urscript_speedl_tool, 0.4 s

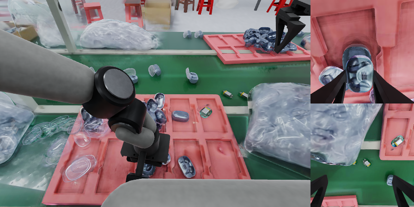R 335 165 342, 1 100 0, -100 1 1, 89. L -20 398 179, -1 100 7, -99 -2 17, 35. Base. Camera 455, 0 72 70, 100 0 0

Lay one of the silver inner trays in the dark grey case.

speedl(in_tool([0.000, 0.000, 0.000, 0.00, 0.00, 0.00]), a=5) # right
rq_move(3) # right
speedl(in_tool([0.008, 0.001, 0.016, 0.02, 0.01, 0.00]), a=5) # left
rq_move(169) # left
set_base([0.000, 0.000, 0.000])
